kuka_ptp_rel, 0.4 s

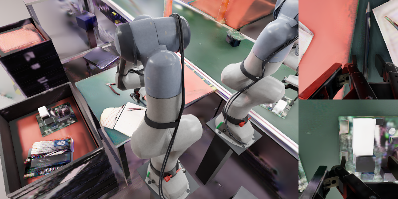R joints -69 -11 -37 -160 -14 151 -16, -86 -594 100, 0 0 -100, 98 22 0, 73. L joints -14 16 -5 -145 4 162 -29, 426 77 15, -1 0 -100, -13 99 0, 36. Camera -248 475 940, 53 -37 -76, -56 -83 0

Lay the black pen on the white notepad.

R: PTP_REL {A1 0.11, A2 0.31, A3 -0.08, A4 0.15, A5 0.03, A6 0.01, A7 -0.38}
L: GRIP(0.0)
